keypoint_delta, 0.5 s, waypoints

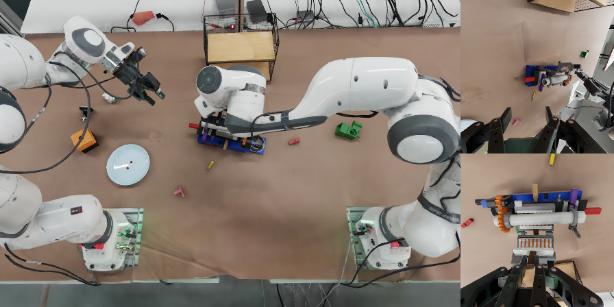R -12 852 489, 13 94 32, -96 4 27, 15. L -294 835 512, 61 70 -38, 76 -65 2, 60. Camera 1055, -2 94 33, 100 2 0

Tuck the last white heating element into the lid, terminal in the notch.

R500504495486497514514495506 L500500500496503501503497502
